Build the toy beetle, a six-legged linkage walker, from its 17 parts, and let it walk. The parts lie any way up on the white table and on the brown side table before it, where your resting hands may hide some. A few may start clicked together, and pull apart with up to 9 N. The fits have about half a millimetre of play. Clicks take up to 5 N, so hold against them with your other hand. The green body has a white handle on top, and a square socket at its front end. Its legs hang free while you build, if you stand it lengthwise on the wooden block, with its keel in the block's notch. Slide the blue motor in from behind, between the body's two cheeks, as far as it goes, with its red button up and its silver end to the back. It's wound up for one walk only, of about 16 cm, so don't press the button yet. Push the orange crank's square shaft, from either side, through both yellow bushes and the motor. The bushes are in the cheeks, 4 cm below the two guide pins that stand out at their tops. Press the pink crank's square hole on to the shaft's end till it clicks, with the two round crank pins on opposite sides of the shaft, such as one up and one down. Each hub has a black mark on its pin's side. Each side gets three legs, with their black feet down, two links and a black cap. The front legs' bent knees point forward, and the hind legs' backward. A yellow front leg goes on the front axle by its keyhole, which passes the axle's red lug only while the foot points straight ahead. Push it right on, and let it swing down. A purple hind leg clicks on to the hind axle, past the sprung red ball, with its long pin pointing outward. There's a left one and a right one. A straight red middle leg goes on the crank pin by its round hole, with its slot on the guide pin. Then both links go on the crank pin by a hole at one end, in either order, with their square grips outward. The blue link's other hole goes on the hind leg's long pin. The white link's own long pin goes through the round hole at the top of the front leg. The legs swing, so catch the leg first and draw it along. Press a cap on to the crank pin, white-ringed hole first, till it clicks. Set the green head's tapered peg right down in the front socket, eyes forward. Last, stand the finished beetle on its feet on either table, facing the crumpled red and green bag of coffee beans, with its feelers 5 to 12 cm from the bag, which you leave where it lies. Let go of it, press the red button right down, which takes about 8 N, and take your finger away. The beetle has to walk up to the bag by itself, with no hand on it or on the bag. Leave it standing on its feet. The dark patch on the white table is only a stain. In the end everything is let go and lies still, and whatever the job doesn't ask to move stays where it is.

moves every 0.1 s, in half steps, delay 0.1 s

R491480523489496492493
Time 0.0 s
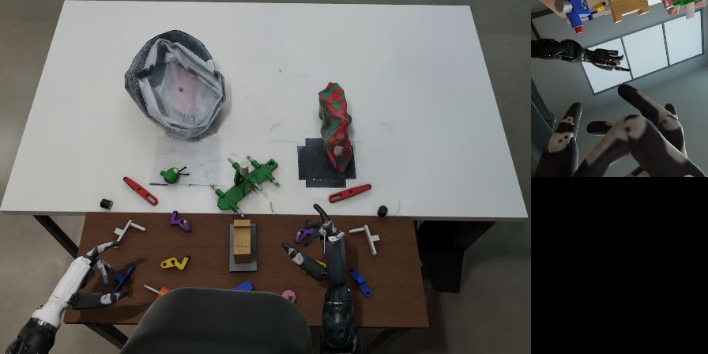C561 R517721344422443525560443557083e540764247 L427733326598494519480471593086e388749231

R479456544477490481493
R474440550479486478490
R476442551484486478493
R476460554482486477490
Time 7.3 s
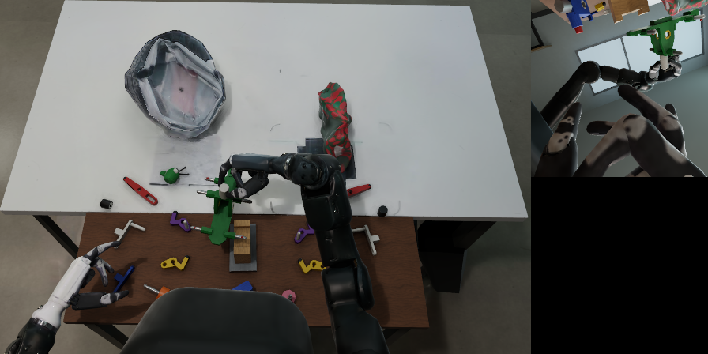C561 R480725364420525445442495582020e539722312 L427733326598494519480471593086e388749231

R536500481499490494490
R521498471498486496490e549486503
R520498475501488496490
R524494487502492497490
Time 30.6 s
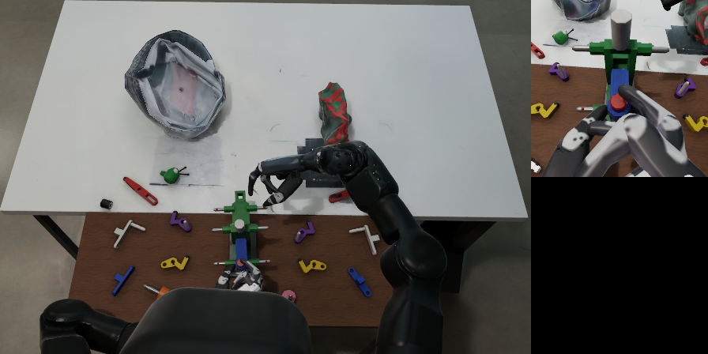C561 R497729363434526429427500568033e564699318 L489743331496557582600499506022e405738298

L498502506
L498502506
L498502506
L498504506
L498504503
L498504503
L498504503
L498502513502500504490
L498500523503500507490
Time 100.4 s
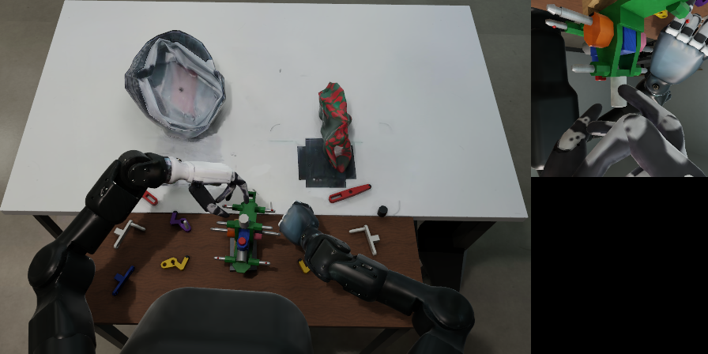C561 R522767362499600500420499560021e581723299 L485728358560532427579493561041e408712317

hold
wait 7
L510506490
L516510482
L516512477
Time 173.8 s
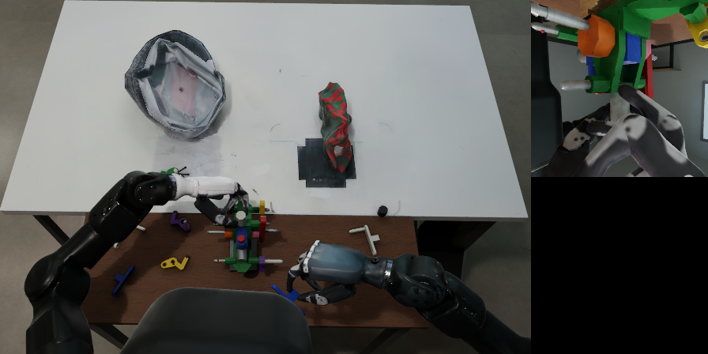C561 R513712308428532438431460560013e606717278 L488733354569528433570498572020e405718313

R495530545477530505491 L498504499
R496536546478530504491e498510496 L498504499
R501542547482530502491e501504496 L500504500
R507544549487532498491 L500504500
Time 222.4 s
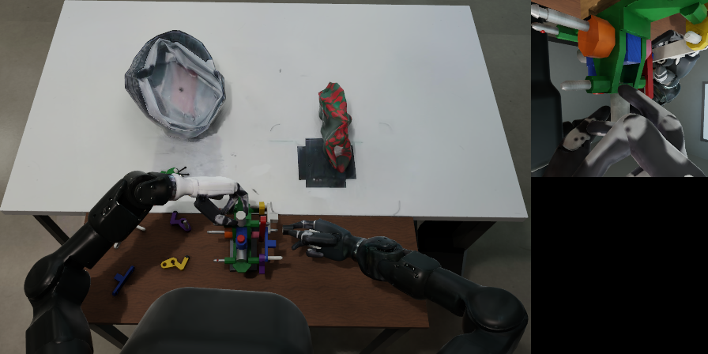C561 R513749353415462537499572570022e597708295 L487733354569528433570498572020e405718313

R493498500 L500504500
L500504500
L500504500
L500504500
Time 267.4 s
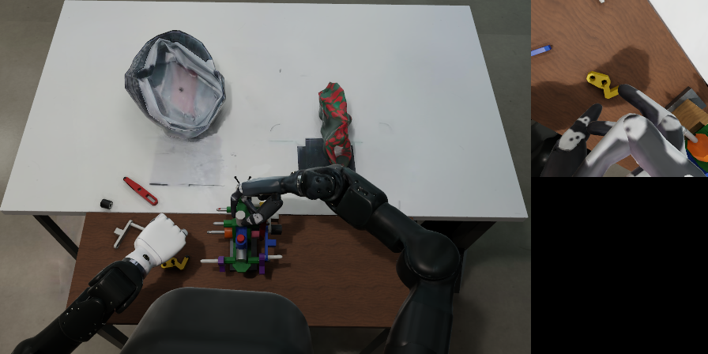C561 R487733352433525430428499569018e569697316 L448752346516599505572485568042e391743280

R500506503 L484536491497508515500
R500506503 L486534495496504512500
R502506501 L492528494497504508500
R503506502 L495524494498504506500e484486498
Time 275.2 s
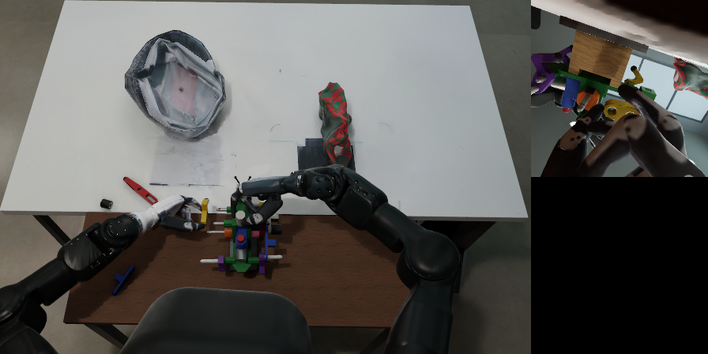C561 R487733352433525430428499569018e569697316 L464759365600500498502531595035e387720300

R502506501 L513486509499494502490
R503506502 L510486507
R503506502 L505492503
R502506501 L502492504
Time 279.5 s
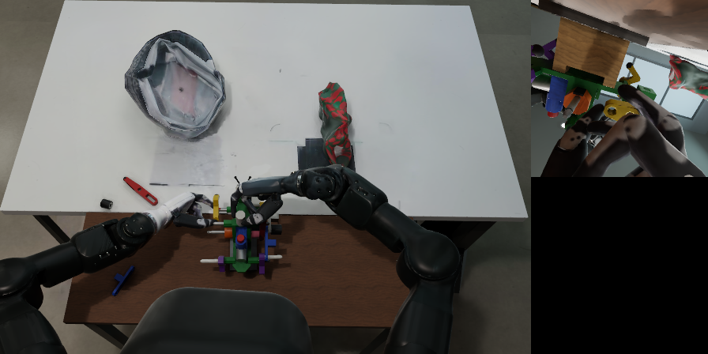C561 R487733352433525430428499569018e569697316 L471756366600500503497531595035e389709308

R502506501 L503498500
R502506501
R502506501
R502506501
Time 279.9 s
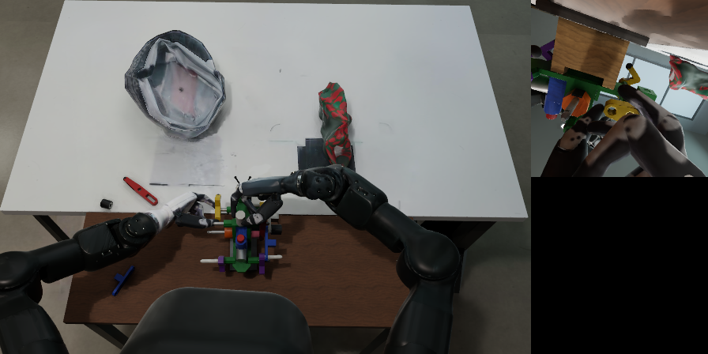C561 R487733352433525430428499569018e569697316 L472756366600501503497531595035e390706310

R500506503
R500506503
R502506501
R503506502
R503506502 L506498502
R500506503 L512500501
R500506503 L514500500
R502506501 L516500499e514478518
R503506502 L510500500e511476515
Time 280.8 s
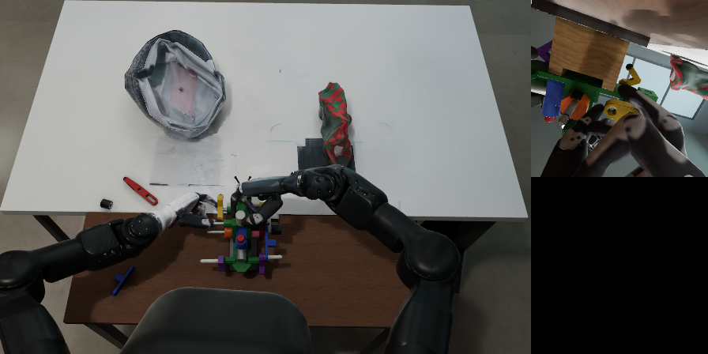C561 R487733352433525430428499569018e569697316 L474756366600501504496531595035e391706311

R503506502 L504498501
R502506501
R500506503
R500506503
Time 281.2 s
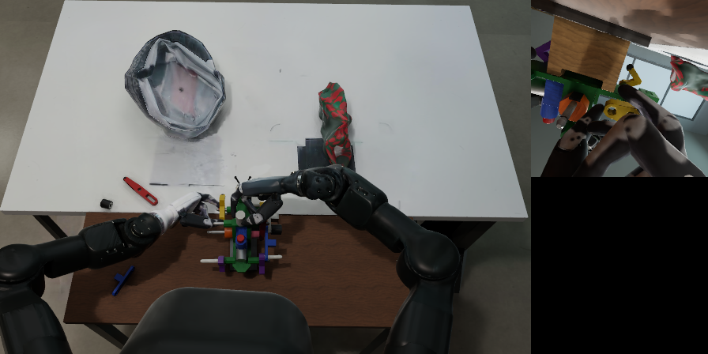C561 R487733352433525430428499569018e569697316 L474756366600501503497531595035e393703312

R502506501
R503506502
R503506502
R502506501 L504498501
R502506501 L507500500
R502506501 L506500499
R502506501 Le504490505
R502506501 Le502490504
R502506501
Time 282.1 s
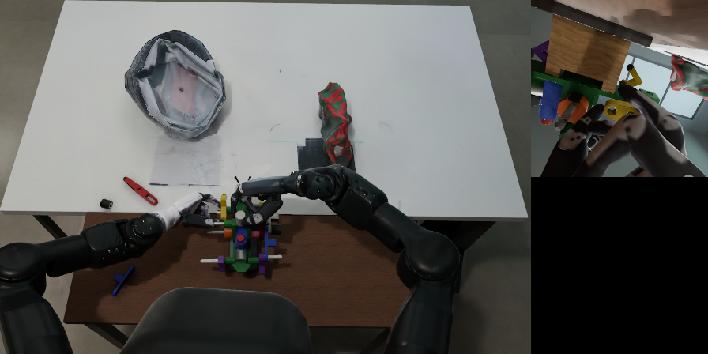C561 R487733352433525430428499569018e569697316 L475756366600501503497531595035e393703313

R500506503
R500506503
R502506501
R503506502
R503506502
R502506501
R500506503 L500500500500500500515
R500506503 L500498500500500500515e502490504
R503506502 L500498500500500500511e502490504
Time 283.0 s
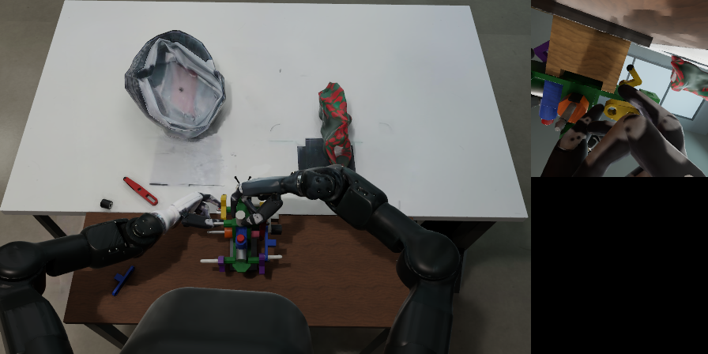C561 R487733352433525430428499569018e569697316 L475756366600501503497531595037e394702313

R503504502
R503506502
R500506503
R502506501
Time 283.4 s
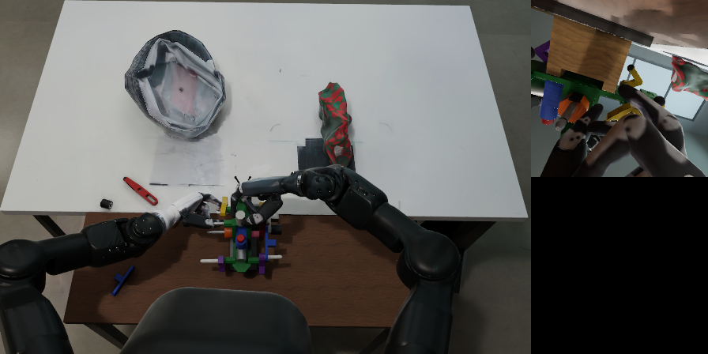C561 R487733352433525430428499569018e569697316 L475756366600501503497531595040e394701313

R502506501
R500506503
R502506501
R503506502
R503506502
R500506503
R500506503
R502506501
R503506502
R503506502 L473500500
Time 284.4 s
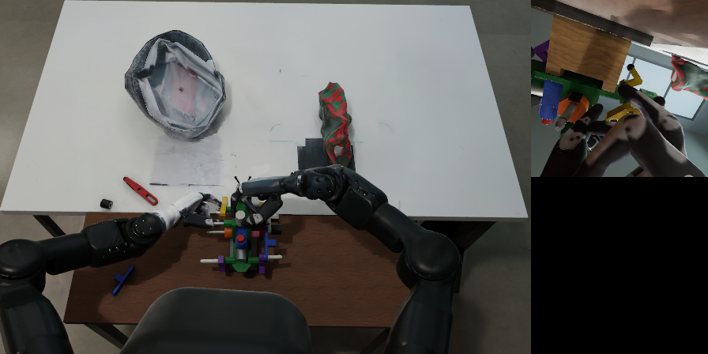C561 R487733352433525430428499569018e569697316 L475756366600501503497531595040e393701313

R502506501 L447500499
R502506501 L430490502507506505500
R500506503 L423478504513512507500
R500504503 L434478507511510505500
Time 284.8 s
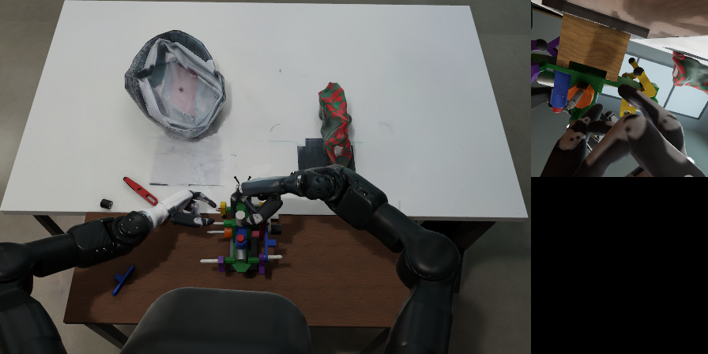C561 R486733352433525430428499569018e569697316 L468754366600501499501527596040e389698311

R503504502 L435474512516512509500
R503506502 L433470514520518514500
R503504502 L447476512515514510500
R502506501 L444476516518514513496
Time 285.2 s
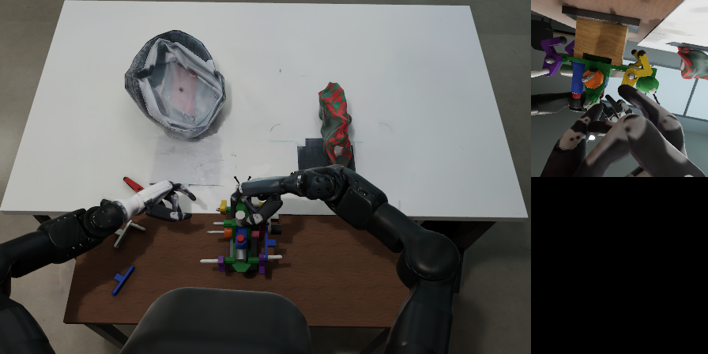C561 R486733352433525430428499569018e569697316 L456748369599508489509516598040e383693307

R500506503 L439480513521522515500
R500506503 L436478518523522519500
R503504502 L430482522524520522500
R503504502 L437486519524520522500e488502489
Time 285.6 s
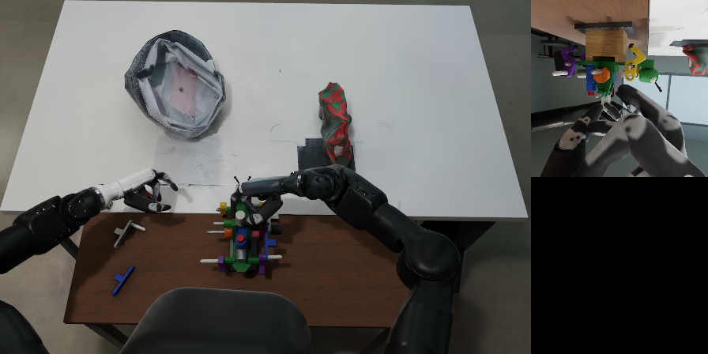C561 R486733352433525430428499569018e569697316 L445743372595521477524501597040e381689306

R503506502 L442490520524518525500e490508490
R502506501 L447494519523516524500
R500504503 L450500516520516524500
R500504503 L455502515520514527495
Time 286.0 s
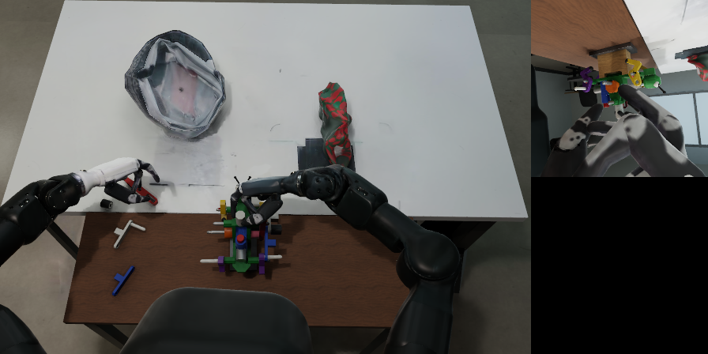C561 R486733352433525430428499569018e569697316 L435741376586541469538489592040e380689305

R503504502 L458502517521514530495e500504500
R503504502 L463506518521514530500e500508500
R503506502 L467508518520510527500
R500506503 L471520513518508530495
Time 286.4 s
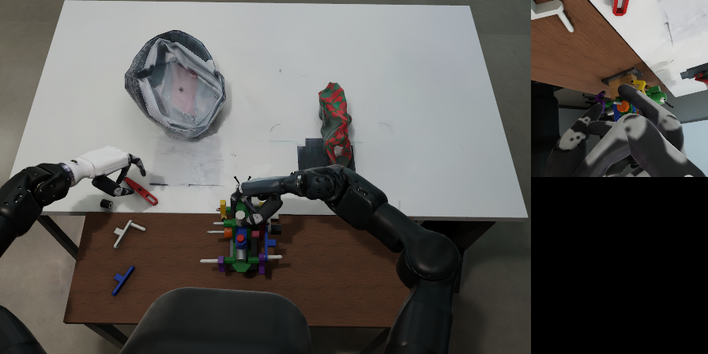C561 R486733352433525430428499569018e569697316 L427740379571563470550483585037e380688305

R500504503 L475522514518508530495
R503504502 L480524515518508533500
R503504502 L482524514518506533500
R503506502 L488528513517504534500e502506501
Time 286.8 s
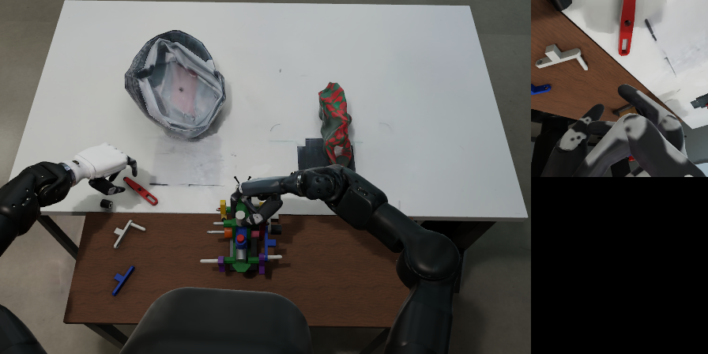C561 R486733352433525430428499569018e569697316 L421744383553581477559484579033e380688305

R500506503 L491532513517502534500e505510503
R502504501 L499538512514502532500
R503504502 L501546508513502534500
R502504504 L506552509514500535500
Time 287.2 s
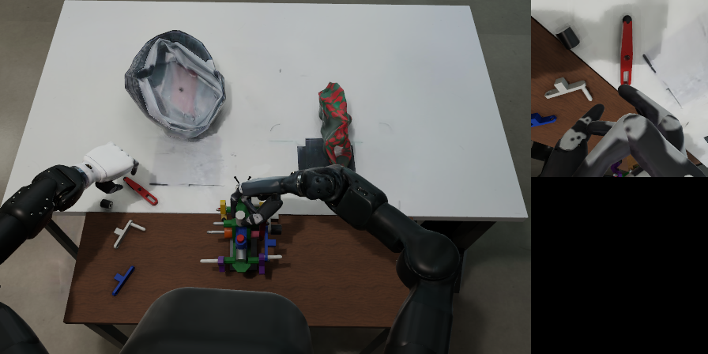C561 R486733352433525430428499569018e569697316 L419750386531594488564489576033e381688306

R500506503 L511550508512498531500
R502504501 L512540501506500519500
R503504502 L511536498502500514500
R503506502 L506534499504496515500
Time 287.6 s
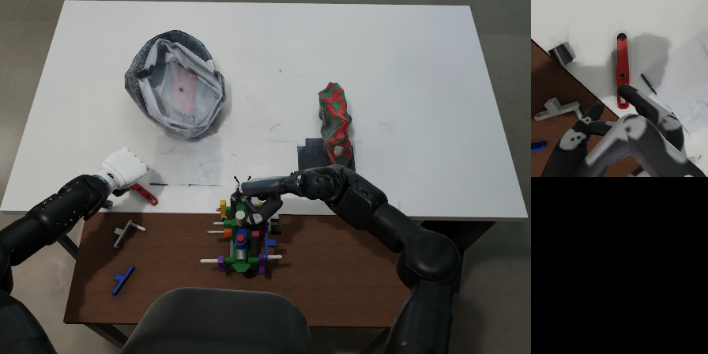C561 R486733352433525430428499569018e569697316 L421756389514599497565493576033e385691309

R502506501 L504534498502496514500
R500504503 L508532496500498510500
R502504501 L507526497500498510500
R503506502 L502524497500498510500
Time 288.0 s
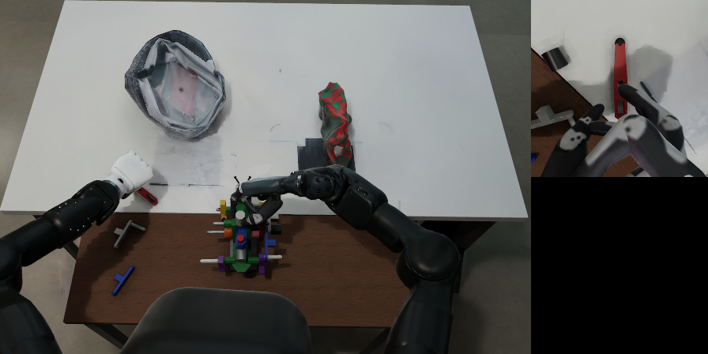C561 R486733352433525430428499569018e569697316 L422761390506600500564496577033e388694311

R502504504 L502522497501498508500e506528499
R500504503 L502524497501498508500e504530498
R503506502 L502524494
R503506502 L499516494
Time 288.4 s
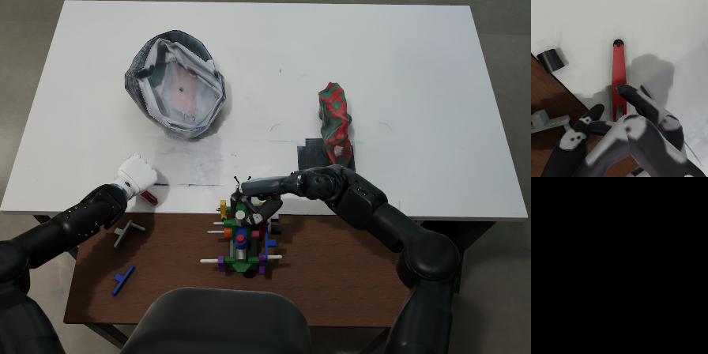C561 R486733352433525430428499569018e569697316 L423764390501600502564498577033e389697311

R503504502 L497508498
R502504504 L496504499
R500504503 L494504498
R503504502 L496504499
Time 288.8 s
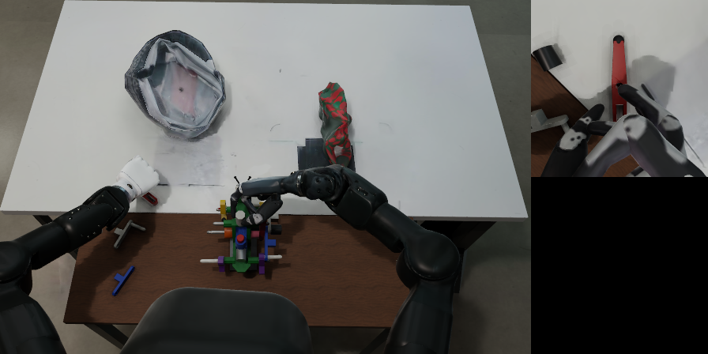C561 R486733352433525430428499569018e569697316 L424765389501600501564499577033e389698311

R503504502 L496502499
R503504502
R502506501
R502506501
R502506501 L500514500
R502504501 L500526500
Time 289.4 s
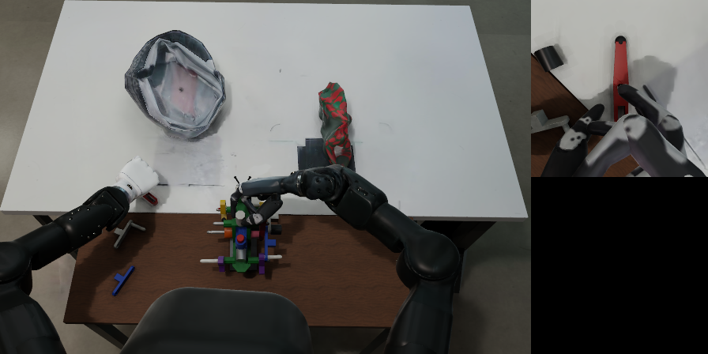C561 R486733352433525430428499569018e569697316 L423766389500600501564499577033e389699311

R502504501 L501528498
R500506503 L503524500
R500506503 L503520500
R503504502 L503520500e502528494
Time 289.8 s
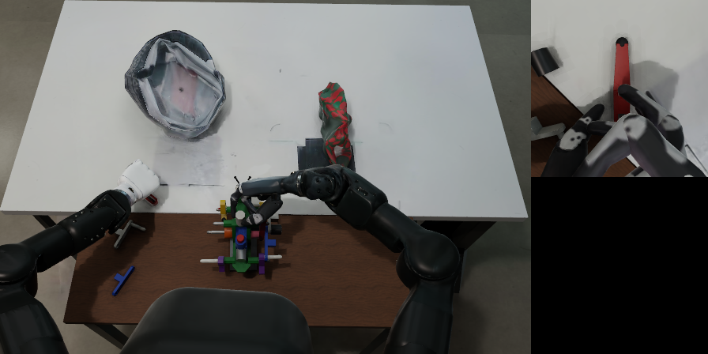C561 R486733352433525430428499569018e569697316 L423770389500600501563499577033e391702311

R503504502 L503516500e501528491
R503506502 L501520496
R503506502 L501520496
R502504501 L502518497
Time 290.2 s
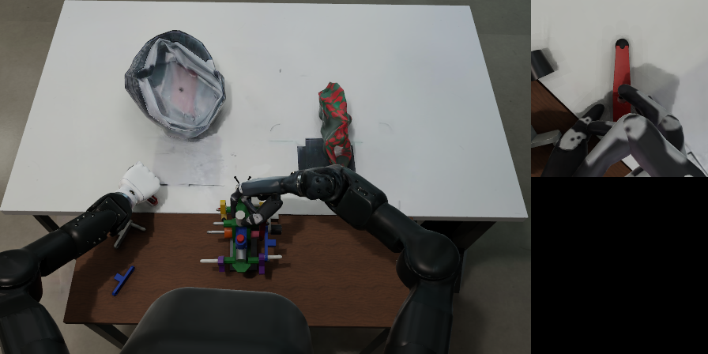C561 R486733352433525430428499569018e569697316 L422773389500600502563499578033e391705310

R502504501 L504510498500502500469
R500504503 L506506499500502500469
R502506501 L506502499498502499485
R503504502 L506504499498502499485
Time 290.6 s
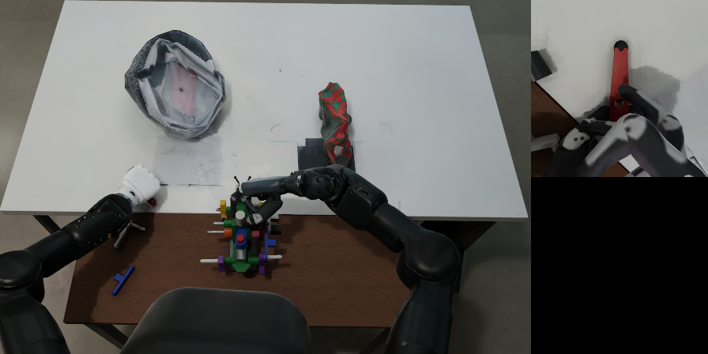C561 R486733352433525430428499569018e569697316 L422774390500600502563499578018e391706310

R502504504 L504502498500502500485
R502504501 L504502498
R503506502 L504502498
R503506502
R502506501
R500504503
R500504503
R503506502
R503504502
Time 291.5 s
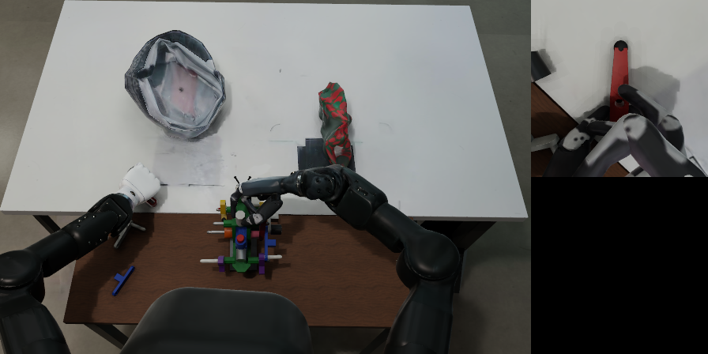C561 R486733352433525430428499569018e569697316 L423774390500600502563499578018e391706310

R503504502 L501474498
R503506502 L501448498
R502506501 L506414495497494488490
R502504501 L509386494495490479490
R502506501 L516376492497488473490
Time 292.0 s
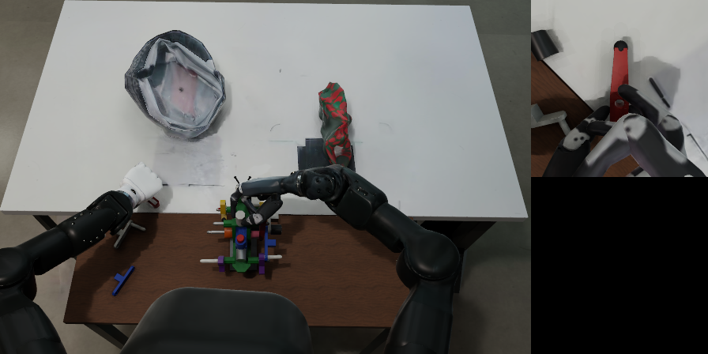C561 R486733352433525430428499569018e569697316 L426766386505600496562500578018e388702310

R502506501 L524380487495488469490e465470477
R500504503 L524396483494486467490e470486476
R500504503 L526408481492486463490
R503506502 L520428475490486466490
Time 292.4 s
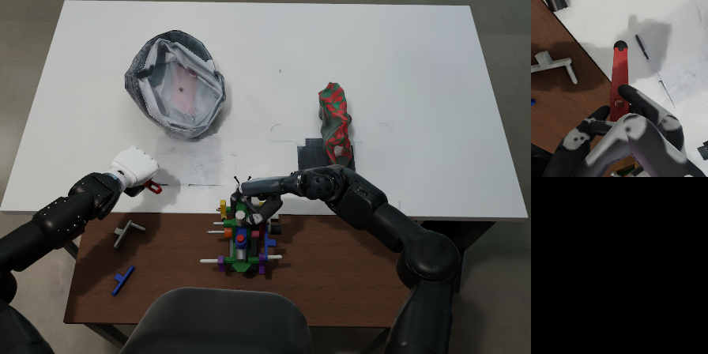C561 R486733352433525430428499569018e569697316 L432746382528596491555492583018e383695306

R503504502 L519432477492484467490
R503504502 L522438476492484467490
R503504502 L523446475490486466490
R502506501 L523456475490486466490e487522483
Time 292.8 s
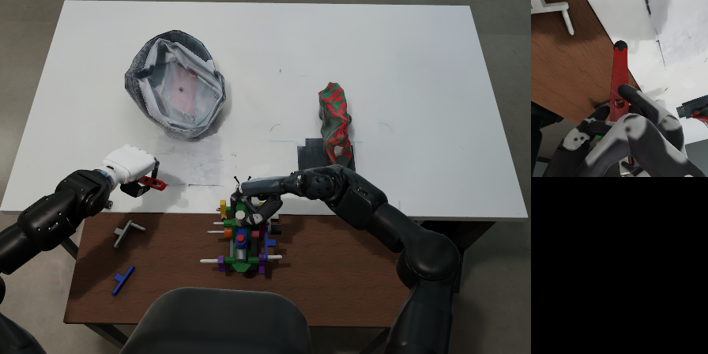C561 R486733352433525430428499569018e569697316 L438734377551585487544487589018e379694303

R502506501 L520464475490486466490e490528483
R500504503 L525478471488486465490
R500504503 L525484471487486466490
R503506502 L523490475490484466490
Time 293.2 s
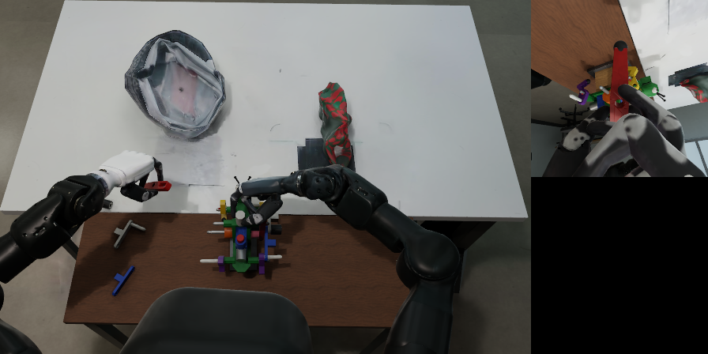C561 R486733352433525430428499569018e569697316 L444729370573567484533486593018e377696301

R503504502 L510488480493480475490e486400495
R503504502 L511486481495484477490e491458491
R502504501 L522494479494488471490
R502506501 L527512475491488469490
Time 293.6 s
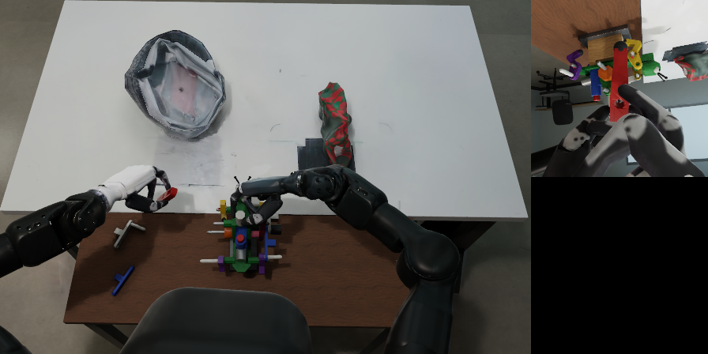C561 R486733352433525430428499569018e569697316 L449729365587547489519488598018e374685299

R503506502 L527528470487488466490
R502504504 L527540470488488465490e496536492
R502504501 L530546468488488465490e501538496
R503504502 L523554472487490473490
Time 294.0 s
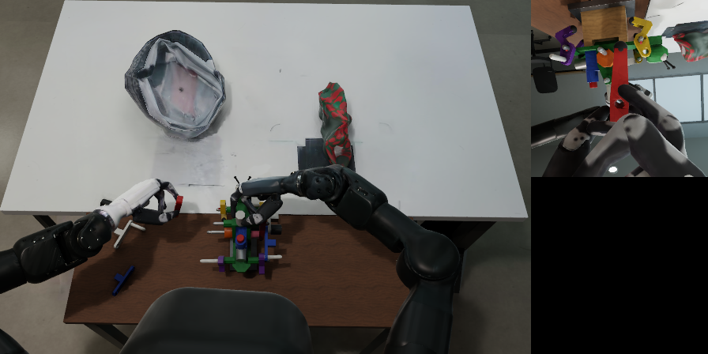C561 R486733352433525430428499569018e569697316 L454734360597524495507492599018e373692297

R503504502 L519550477490492480490
R502506501 L514544483492492484490
R502506501 L511534488493494485490
R502504501 L507524493495496489490e505512503
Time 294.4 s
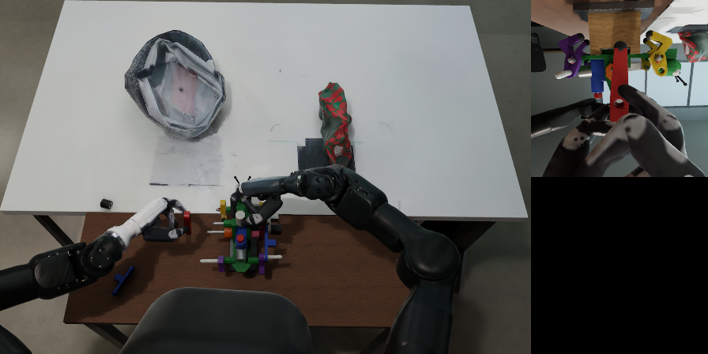C561 R486733352433525430428499569018e569697316 L458743355599510498502498600018e374700297

R500504503 L504518498499496492490e507502507
R500506503 L506510502
R502506501 L508506503501498496490
R503504502 L507504505499496494490
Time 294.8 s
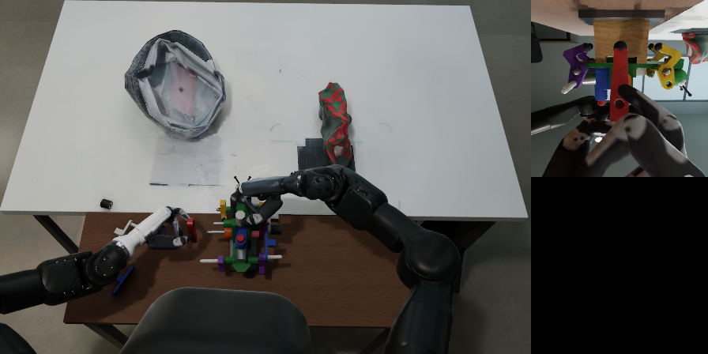C561 R486733352433525430428499569018e569697316 L460747354600505500500500600018e375702297

R503506502 L505508503
R503504502 L506508502501498496490
R502504504 L505504503
R502506501 L499500504
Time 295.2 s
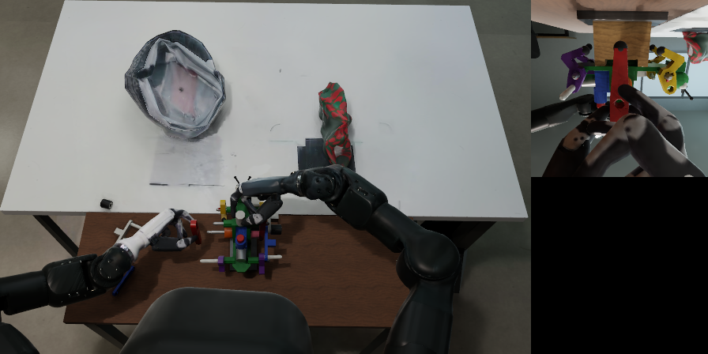C561 R486733352433525430428499569018e569697316 L462749353600502501499501600018e376704298

R503506502 L497496508
R503504502 L497494508
R502504501 L497494508
R502506501 L498494506
R502506501 L497494505
R503506502 L498496503
R503504502
R502504501 L505496503
R500504503 L511494505
R500506503 L509496504
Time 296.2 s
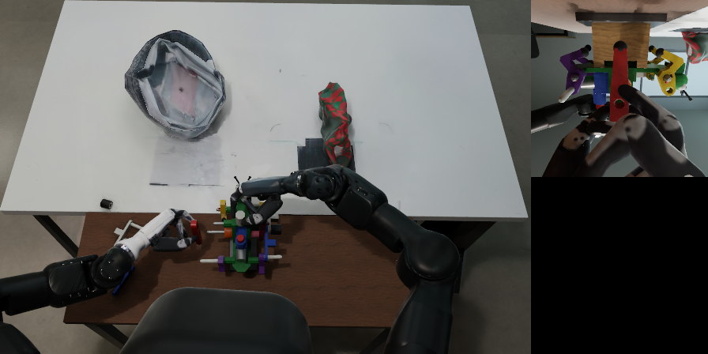C561 R486733352433525430428499569018e569697316 L462750354600502501499500600018e377705298

R503506502 L512498501
R503504502 L512500501
R503504502 L510500500
R503504502 L504498501e506490509
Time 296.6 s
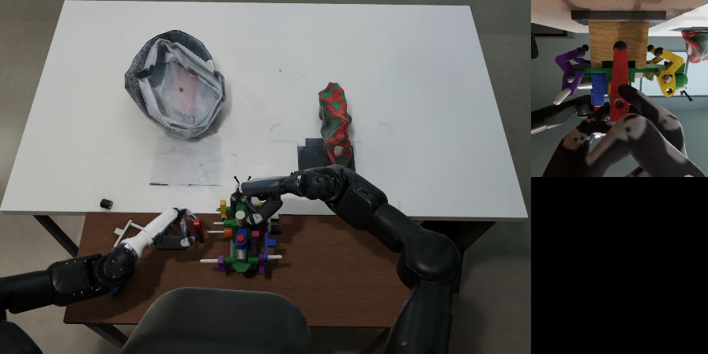C561 R486733352433525430428499569018e569697316 L464749354600502501499500600018e378706299

R503504502 Le503490507
R502506501
R502506501
R502506501
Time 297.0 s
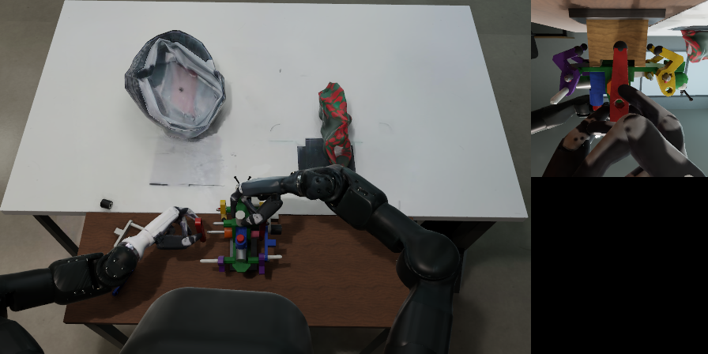C561 R486733352433525430428499569018e569697316 L464749355600502502498500600018e378705300

R500504503
R502506501
R503506502 L505502496
R503506502 L506504495
R502504501 L508502496
R502504501 L510502497
R502506504 L511504498
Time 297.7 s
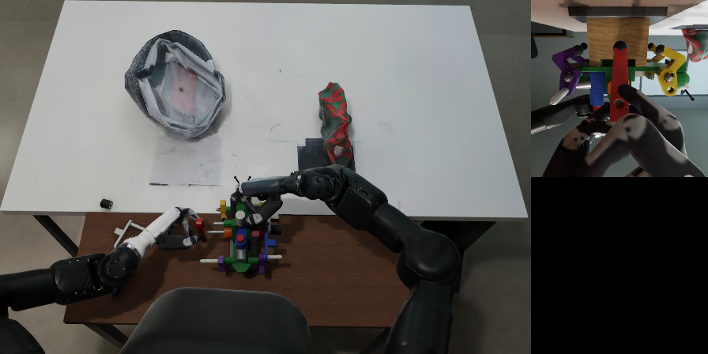C561 R486733352433525430428499569018e569697316 L465749354600501502498500600018e379705300

R500506503 L511504498
R503504502 L511506498e511492513
R503504502 L508508499e510492514
R503504502 L508502499
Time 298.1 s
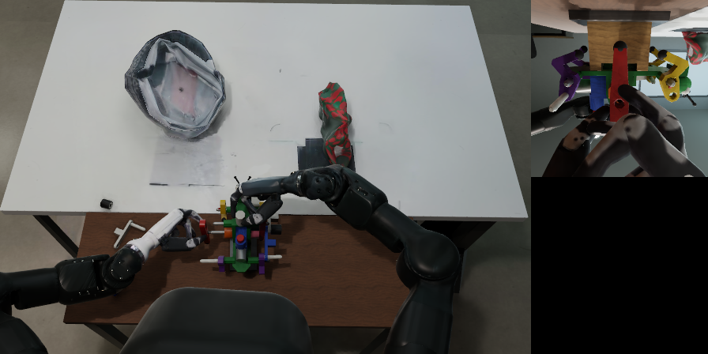C561 R486733352433525430428499569018e569697316 L467750354600502502498500600018e380705301

R502504501 L506500499
R502504504
R502506501
R503506502
R503506502
R502504501
R502504501
R500506503 L506500499497498500490
R500504503 L511500498
